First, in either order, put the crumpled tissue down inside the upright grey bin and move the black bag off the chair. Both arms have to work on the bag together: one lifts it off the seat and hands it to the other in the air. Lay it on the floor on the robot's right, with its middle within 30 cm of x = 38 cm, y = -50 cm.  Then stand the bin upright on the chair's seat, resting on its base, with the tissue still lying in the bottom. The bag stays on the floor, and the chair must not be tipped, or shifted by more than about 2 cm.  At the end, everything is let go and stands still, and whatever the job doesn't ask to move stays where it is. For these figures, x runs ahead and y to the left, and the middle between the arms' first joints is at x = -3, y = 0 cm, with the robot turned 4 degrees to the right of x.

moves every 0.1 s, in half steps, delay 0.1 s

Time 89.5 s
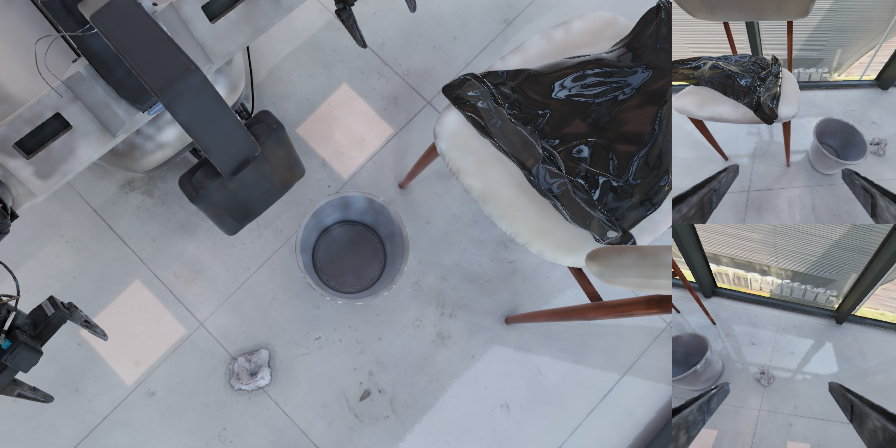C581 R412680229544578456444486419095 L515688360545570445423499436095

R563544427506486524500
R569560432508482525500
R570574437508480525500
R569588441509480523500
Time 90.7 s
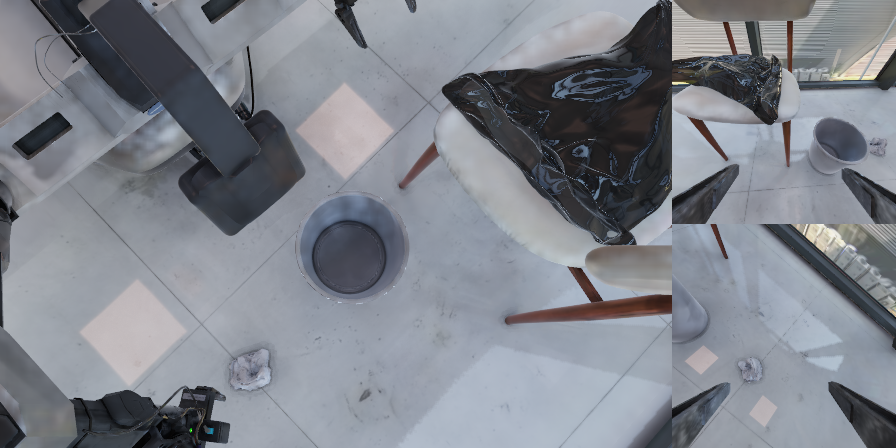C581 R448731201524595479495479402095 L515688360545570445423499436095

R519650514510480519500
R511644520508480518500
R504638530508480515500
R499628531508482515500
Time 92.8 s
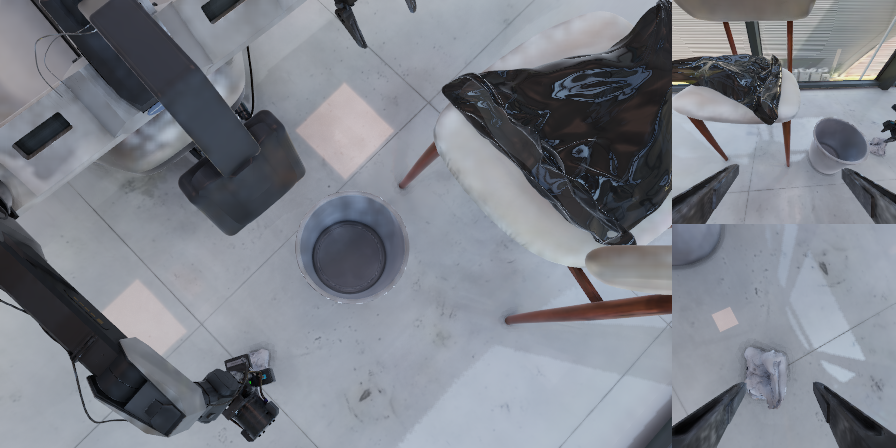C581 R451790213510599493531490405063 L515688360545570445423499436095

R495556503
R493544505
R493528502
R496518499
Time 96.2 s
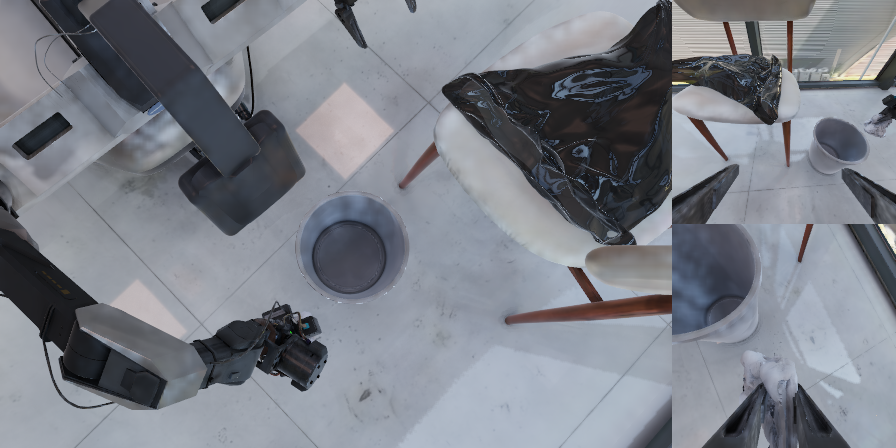C581 R478747237522597491534484407022 L515688360545570445423499436095

R503496500
hold
hold
hold
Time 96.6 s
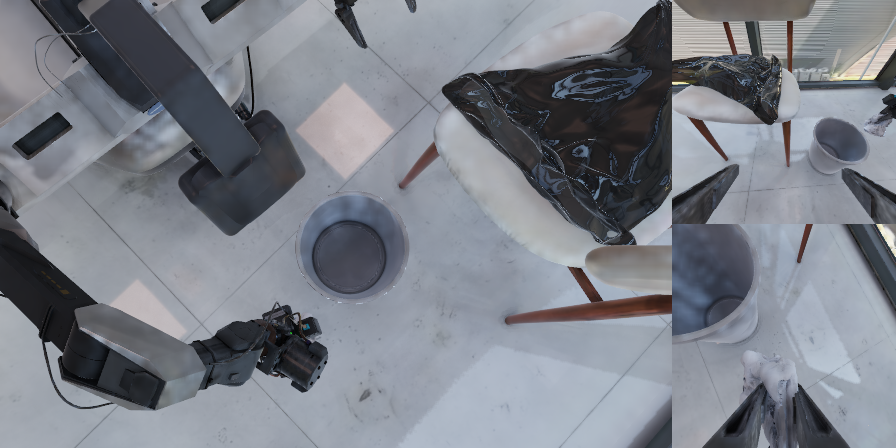C581 R478746236523597492533484407022 L515688360545570445423499436095

hold
R510486513500500497490
R520470525
R533456539498498493490
R540454545498498490490
R534462540498498490490
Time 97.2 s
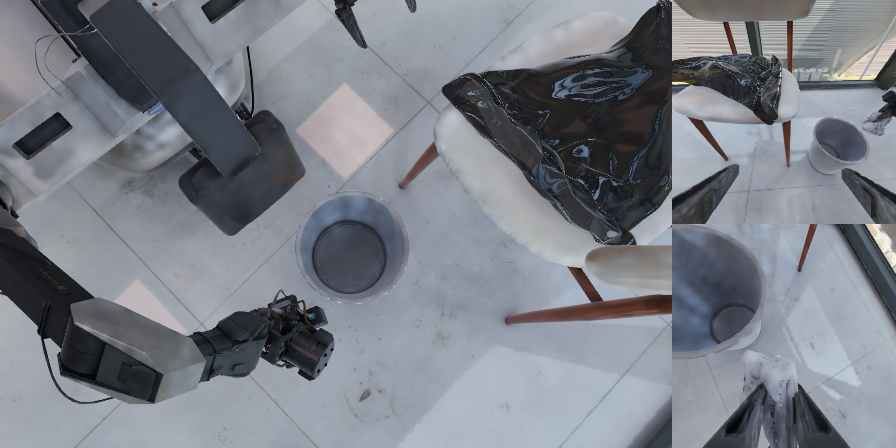C581 R483740243526596491533483407022 L515688360545570445423499436095

R536466544498498490490
R539466550498500490490
R545466558498498490490
R533478539498498493490
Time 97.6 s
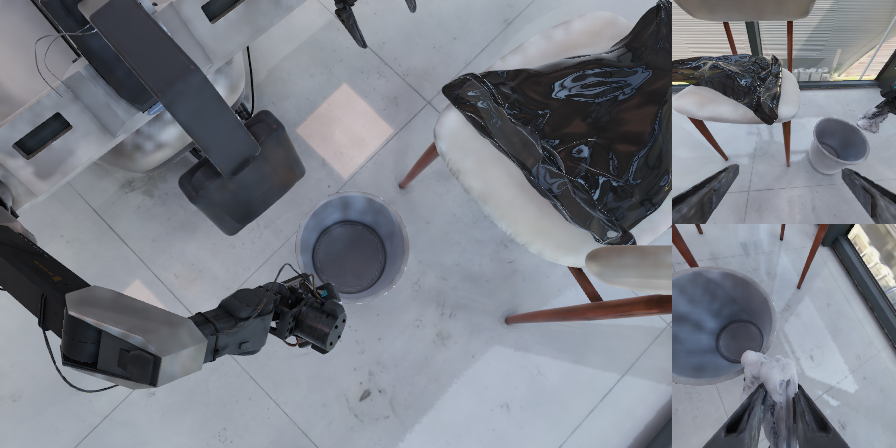C581 R491732251532594490532479408022 L515688360545570445423499436095

R527486545500498494490
R531488553498500493490
R542482568498498490490
R528490550500498494490
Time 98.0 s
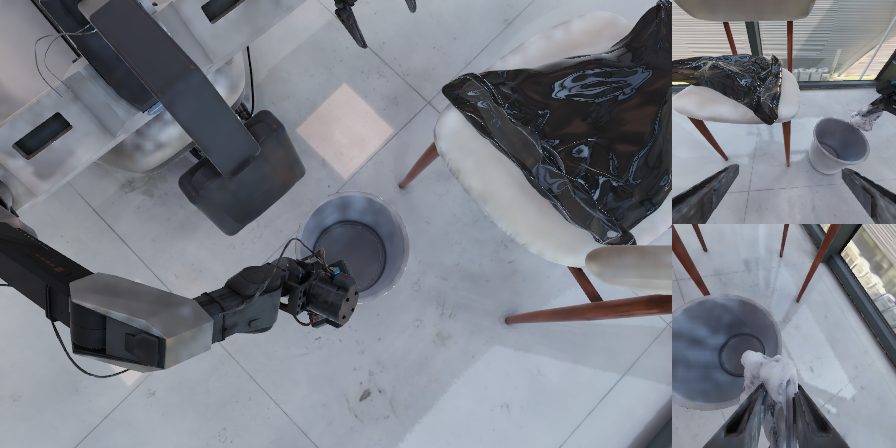C581 R497728260537592489531477408022 L515688360545570445423499436095

R525496551500498494490
R530496557498498493490
R535494573501498490490
R524498555500498494490
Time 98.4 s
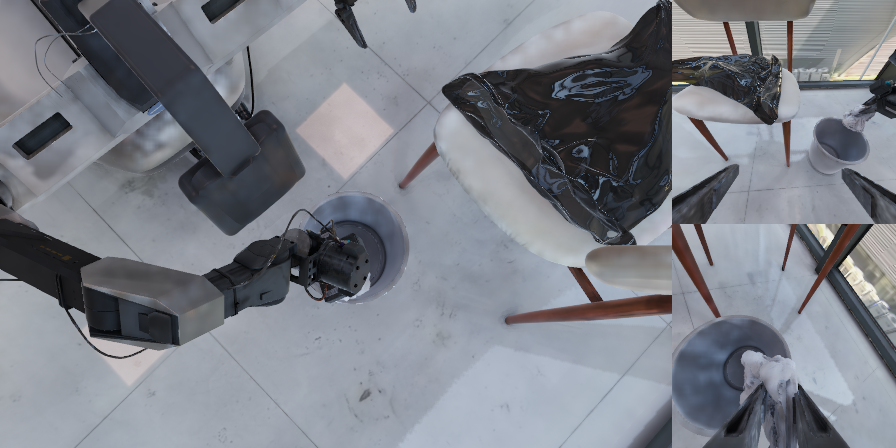C581 R503726271543590490530475408022 L515688360545570445423499436095

R521512552500498494490 L507492492500500500463
R527518560499500492490 L513484485502498501463
R527526573498500493490 L518478482502498501477
R514522557 L513486488503498500495
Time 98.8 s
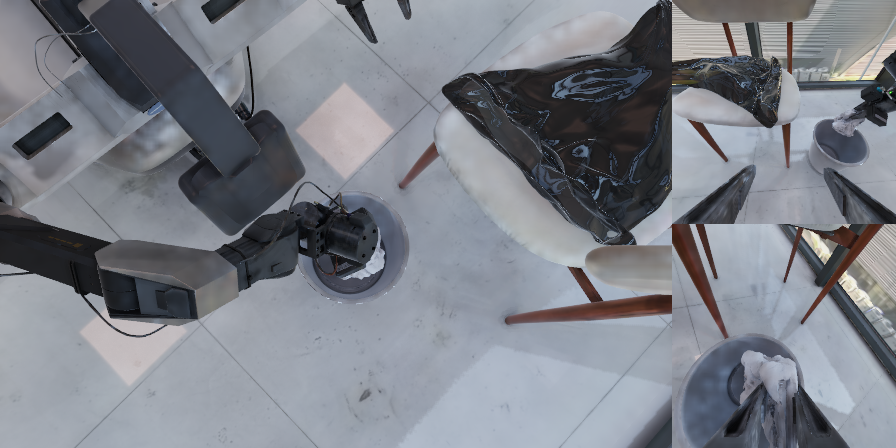C581 R508727281548587489528473408022 L517686358546570445424499436059

R507546532 L518484479
R505566512498500499490 L530476471503496500500
R506580505 L535470462
R499564507 L525484477
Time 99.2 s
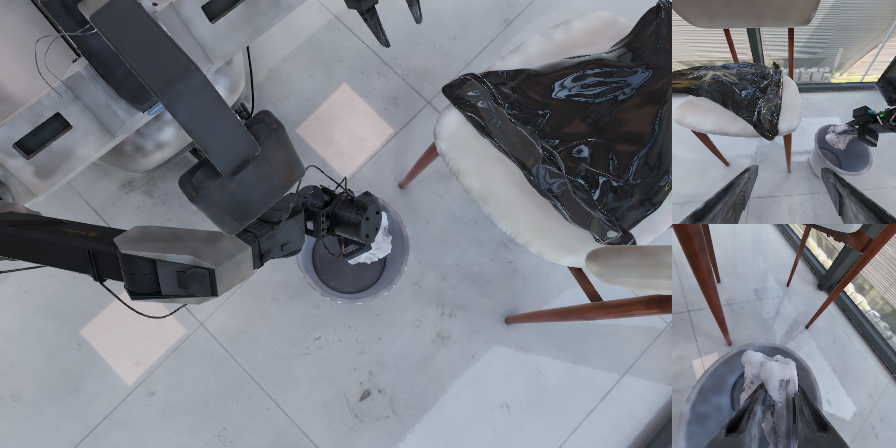C581 R510736285550586489528473408021 L522681353546570446424500435059

R497564503 L529490472
R500572497 L540486460502496501500
R500582487 L549484450
R492566493 L539492470503494500500
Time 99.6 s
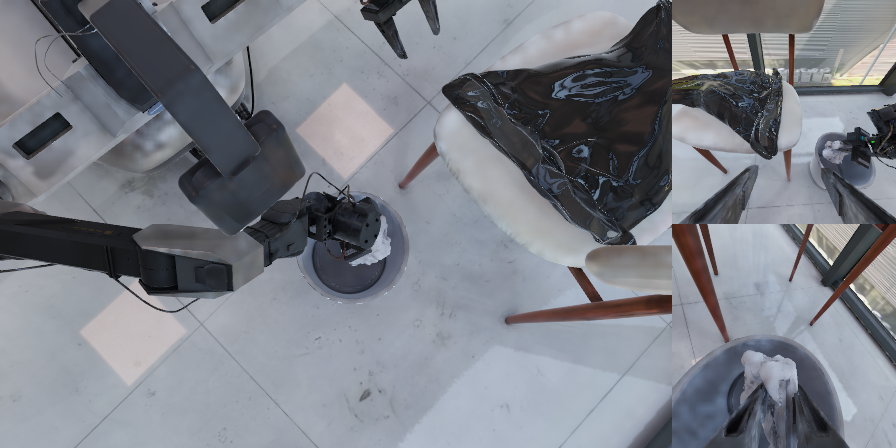C581 R511747284550586489528473408021 L529678346548570447425500434059

R493566496 L538500472502494501500
R500572494 L545500463498496499500
R503580490 L556502453498496499500
R494568495 L537508469
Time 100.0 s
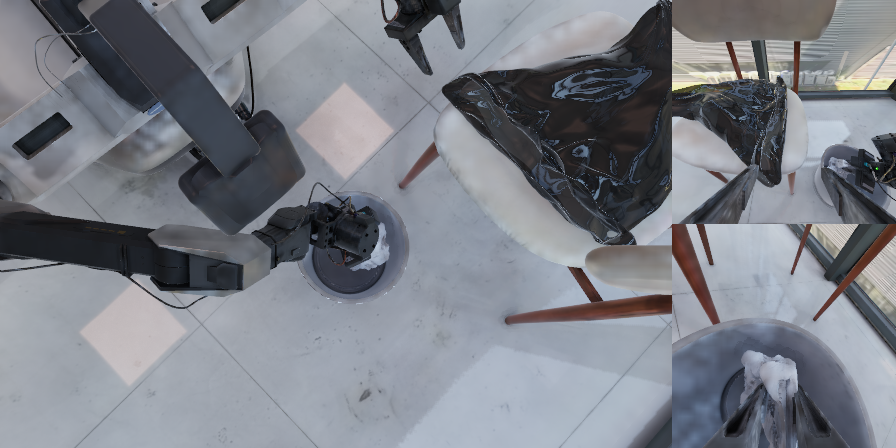C581 R512759282550586489528472408021 L537676339550568447427500432059

R491570498 L539510470500498500500
R495574496 L550508466497496497500
R495578493 L558510463
R487570497 L541512474500496500500
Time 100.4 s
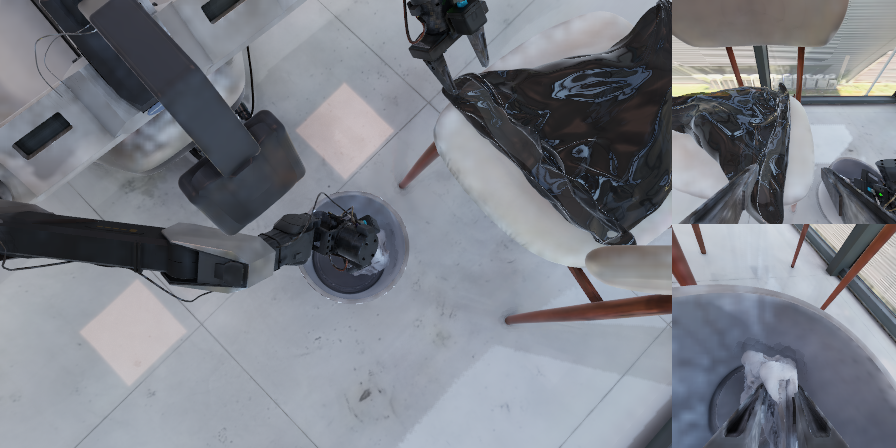C581 R513770281550586489527472408021 L546677332552567446428500431059

R484560500 L534512479
R487550500 L533510481498498499500
R490544497 L533506481
R487542497 L526508485497498500500
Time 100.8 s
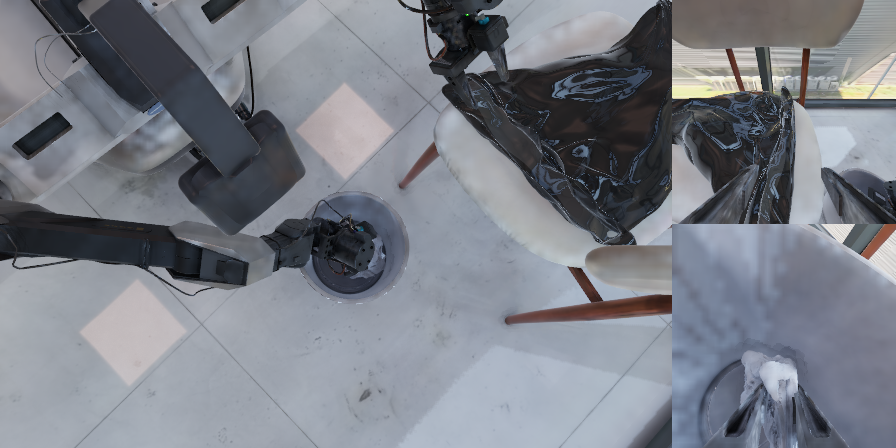C581 R511778280550586489528472408021 L552678328553566446429501430059

R489536498 L522504487
R489530501 L518506492
R492526501 L515504492
R492526501 L515502492
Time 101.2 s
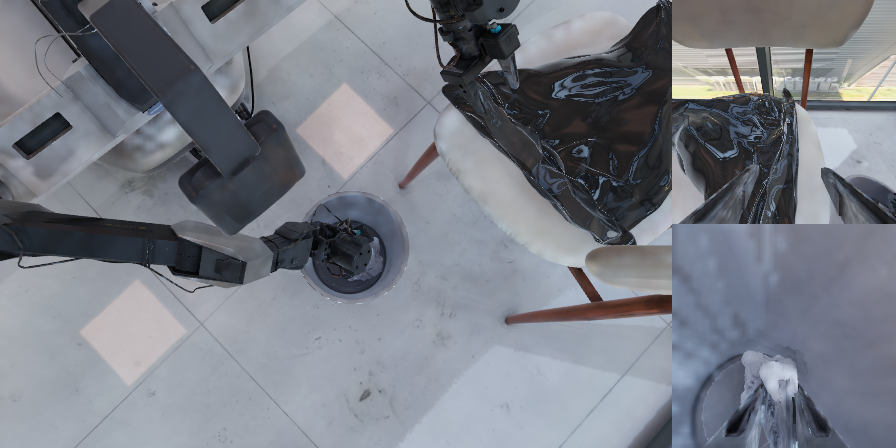C581 R510783279549586489528472408021 L555679326554565446429500430059

R492526501 L513502490498500499500
R490526499 L513502490
R492520501 L510502495
R493514502 L505500497
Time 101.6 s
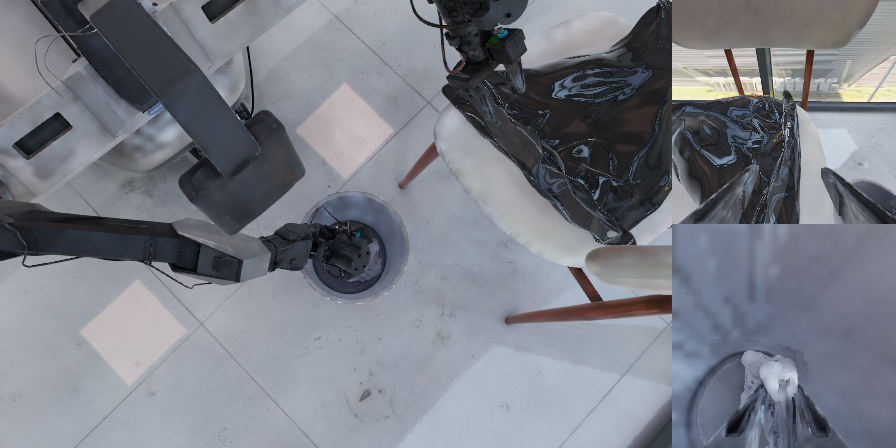C581 R510786279549586489528472408021 L557679325554564445429500430059

R493508502
R494506500
R494506500
R497504500
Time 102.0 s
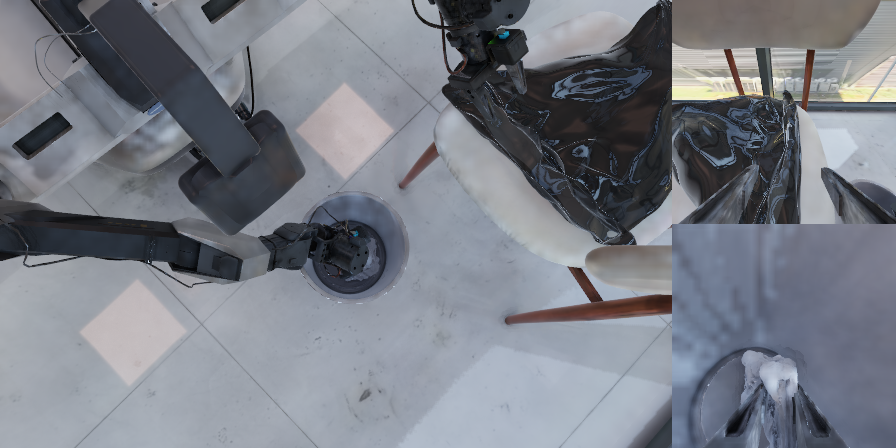C581 R509787280548587489529473408021 L557679325554564445429500430059

hold
hold
hold
R501500498501500498534 L509514489
R501500498501500498534 L518528482498498499500
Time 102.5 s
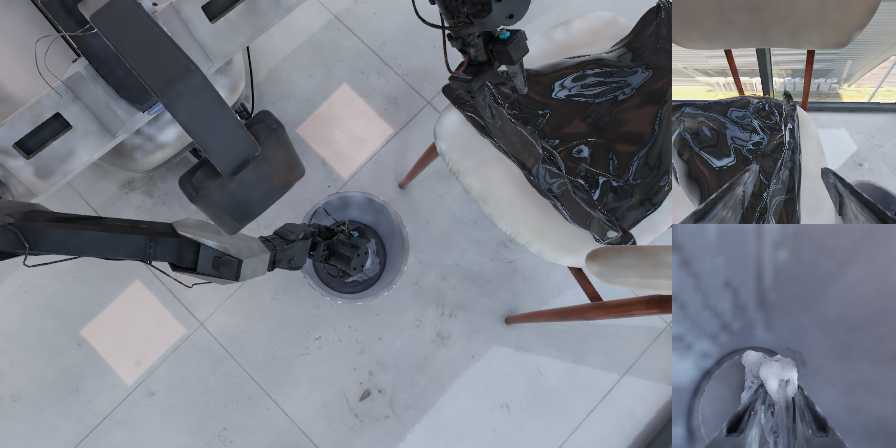C581 R509787279549587490529473408028 L558679324555563445429500429059

R497502500500500500526 L525546474
R500500500500500500506 L525558471
R499490502500500500505 L520556477503498505500
R499480504 L516546482
